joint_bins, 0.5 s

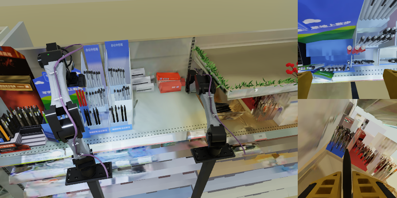R joints -6 160 107 49 79 -26, 548 -534 178, 9 -100 -2, -87 -8 49, 10. L joints 12 76 98 -82 7 12, 279 347 449, 50 -2 -87, -3 -100 0, 93. Camera -507 117 1004, 74 -13 -66, -18 -98 0

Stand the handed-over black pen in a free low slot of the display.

130 107 85 155 128 179 13 122 120 124 136 132 122 255
